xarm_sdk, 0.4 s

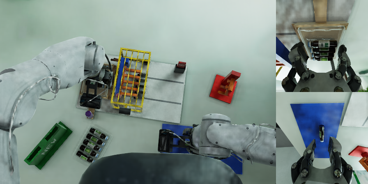R 247 -169 60, 1 10 -99, 100 -9 0, 39. L 473 156 27, 0 1 -100, 16 99 1, 95. Camera 183 5 1028, 24 0 -97, 0 -100 0
right.set_servo_cartesian([247.1, -169.4, 60.3, -179.8, -6.0, 84.7])
right.set_gripper_position(275)
left.set_servo_cartesian([473.3, 156.5, 27.3, 179.6, -0.2, 171.0])
left.set_gripper_position(668)

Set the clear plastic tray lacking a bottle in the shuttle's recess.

right.set_servo_cartesian([247.1, -169.2, 60.3, -179.8, -6.0, 84.6])
right.set_gripper_position(214)
left.set_servo_cartesian([474.0, 156.1, 27.3, 180.1, 0.1, 171.0])
left.set_gripper_position(756)
